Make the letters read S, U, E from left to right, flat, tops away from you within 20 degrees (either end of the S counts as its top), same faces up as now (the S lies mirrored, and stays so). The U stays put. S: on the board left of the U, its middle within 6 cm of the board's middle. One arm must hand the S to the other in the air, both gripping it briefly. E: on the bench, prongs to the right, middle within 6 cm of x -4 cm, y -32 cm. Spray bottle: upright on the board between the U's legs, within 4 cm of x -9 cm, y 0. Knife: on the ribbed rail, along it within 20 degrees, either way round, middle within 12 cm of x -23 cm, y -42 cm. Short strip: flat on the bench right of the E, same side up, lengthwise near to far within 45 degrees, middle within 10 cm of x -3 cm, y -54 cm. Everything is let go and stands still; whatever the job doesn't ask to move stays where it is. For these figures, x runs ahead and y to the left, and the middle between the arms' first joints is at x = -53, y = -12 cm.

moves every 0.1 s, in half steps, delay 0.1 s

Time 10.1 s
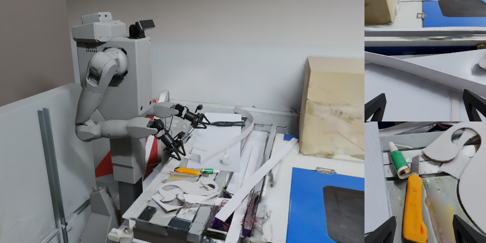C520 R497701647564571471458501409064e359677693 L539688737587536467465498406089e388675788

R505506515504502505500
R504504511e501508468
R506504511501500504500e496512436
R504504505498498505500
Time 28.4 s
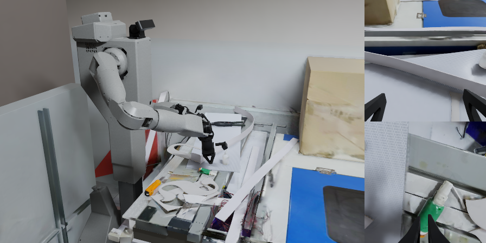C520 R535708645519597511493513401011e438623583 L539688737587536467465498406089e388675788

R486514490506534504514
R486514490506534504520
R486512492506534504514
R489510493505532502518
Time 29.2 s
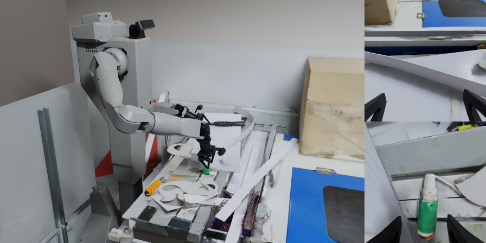C520 R533711642521597509453518413052e434627583 L539688737587536467465498406089e388675788

R495504498
R495504498
R496504499
R496504499
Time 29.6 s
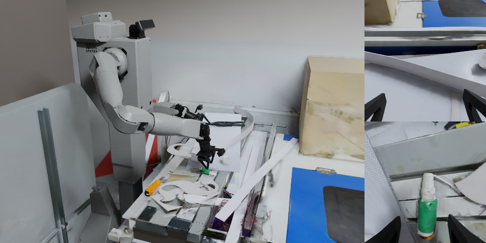C520 R533711642521597509451518415053e433627583 L539688737587536467465498406089e388675788

R497502499
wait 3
R500510500501500502500
R501518502501498504500
R500534506503496508500
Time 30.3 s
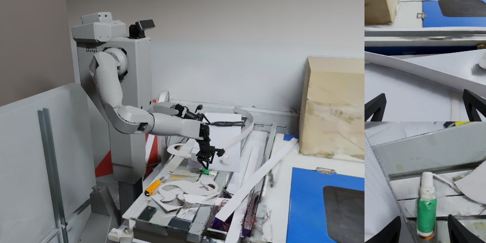C520 R532712642520597509451518415053e433628583 L539688737587536467465498406089e388675788

R503548508503496509500
R503546514505496507496
R499542515504498505500
R499530509e500526517
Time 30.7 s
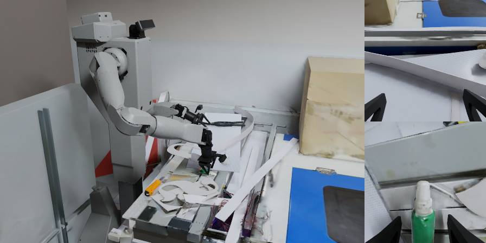C520 R533719642516598512451518415051e435630586 L539688737587536467465498406089e388675788

R500520506e497524514
R498514507
R498508505
R501502504498498501460
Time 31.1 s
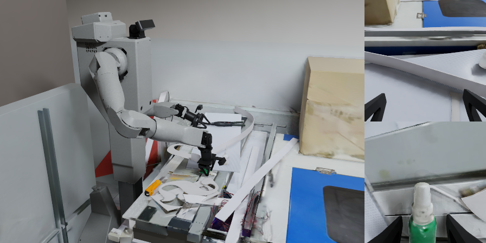C520 R533722643515598513450519415049e435634588 L539688737587536467465498406089e388675788

R501500504498498501460
R501500504500498500466
R501500502500498500473
R500500500500498500473
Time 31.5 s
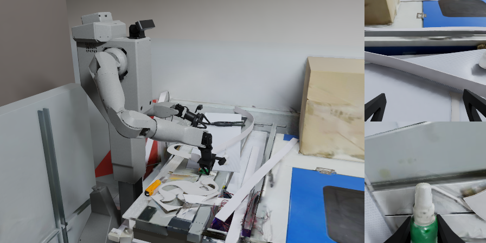C520 R533722643515598512451518415028e435634588 L539688737587536467465498406089e388675788

R500500500500500500473
R501496504
R502490506
R500474511496500495490
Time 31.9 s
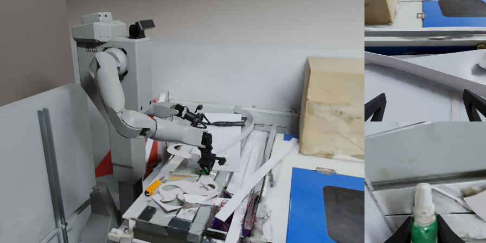C520 R533722643515598512451518415028e435634588 L539688737587536467465498406089e388675788

R500460513495502491490
R498446513496502489490e481496488
R498444505495502487490e475494484
R497456492493504488490
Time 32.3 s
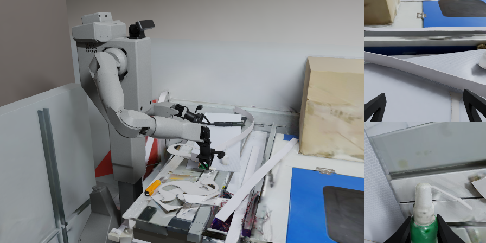C520 R533715647520598509452518414028e434633587 L539688737587536467465498406089e388675788

R491474493495502493490
R495488498
R497496497
hold
